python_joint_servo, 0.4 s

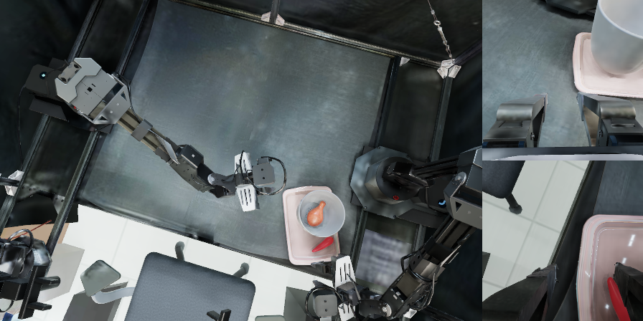R joints 84 3 33 -41 56 82, -310 -312 82, -2 54 -84, 90 37 22, 39. L joints -20 34 -6 57 38 -87, -105 -131 73, 29 -70 -66, -91 -42 5, 33. Camera -234 -83 960, 18 5 -98, 28 -96 0
right.servo_j([1.464, 0.053, 0.580, -0.709, 0.972, 1.439])
right.gripper.move(0.039)
left.servo_j([-0.349, 0.589, -0.110, 1.003, 0.656, -1.523])
left.gripper.move(0.033)

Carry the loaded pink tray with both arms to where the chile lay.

right.servo_j([1.477, 0.053, 0.530, -0.696, 1.020, 1.416])
right.gripper.move(0.040)
left.servo_j([-0.372, 0.266, 0.343, 1.204, 0.603, -1.763])
left.gripper.move(0.039)
